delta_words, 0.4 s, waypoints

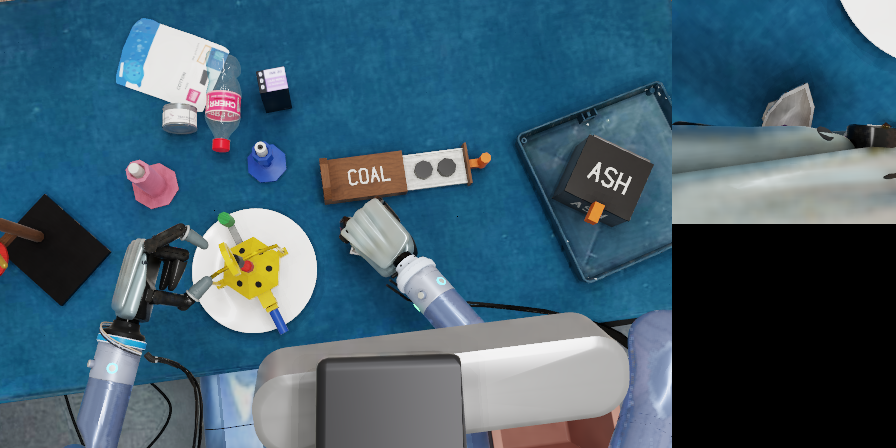R 61 1069 151, 0 100 0, -81 0 59, 35, tips -34 82 131, -32 138 132, -28 83 92, -42 84 79, -72 97 92. L -185 903 91, 97 18 17, -15 -14 98, 37, tips 17 79 125, 15 137 127, 15 85 84, 29 85 71, 58 99 87. Camera 1121, 0 99 16, 100 0 0

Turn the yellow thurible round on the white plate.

R right 0 tipaway 0 open 7t500501500i500500500 L right 43 down 7 away 7 tipaway 1 tipright 1 open 7t500501500i500500500
